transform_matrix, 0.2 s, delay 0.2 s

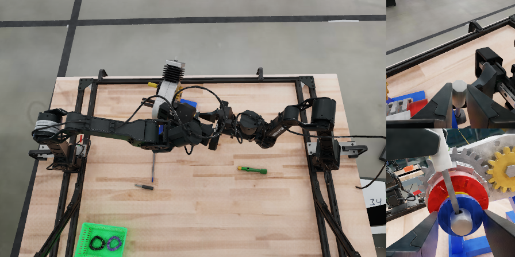R 126 -10 153, 27 96 1, 93 -26 -25, 35. L 120 -2 217, 73 -46 -50, -53 -85 0, 10. Camera -276 -16 1053, 38 2 -92, 0 -100 -3
right matrix: 0.243 0.931 0.274 0.126 -0.076 -0.263 0.962 -0.010 0.967 -0.254 0.007 0.153; gripper: 0.035
left matrix: 0.422 -0.534 0.733 0.120 -0.263 -0.846 -0.464 -0.002 0.868 0.003 -0.497 0.217; gripper: 0.010

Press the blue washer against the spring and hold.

right gripper: 0.024
left matrix: 0.419 -0.535 0.734 0.120 -0.267 -0.845 -0.463 -0.003 0.867 -0.002 -0.497 0.210; gripper: 0.000
